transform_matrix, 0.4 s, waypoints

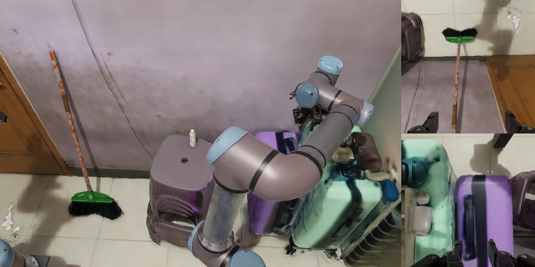R 542 -648 779, 0 0 -100, 1 100 0, 38. L 375 454 953, 52 -2 -85, 2 100 0, 88. Camera -296 -270 1717, 64 3 -77, 5 -100 0
right matrix: -1.000 0.007 0.004 0.542 0.007 1.000 0.003 -0.648 -0.004 0.003 -1.000 0.779; gripper: 0.038
left matrix: -0.852 0.025 0.523 0.375 0.019 1.000 -0.016 0.454 -0.523 -0.003 -0.852 0.953; gripper: 0.088

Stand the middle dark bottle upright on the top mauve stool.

right matrix: -1.000 0.007 0.000 0.525 0.007 1.000 0.002 -0.833 0.000 0.002 -1.000 0.773
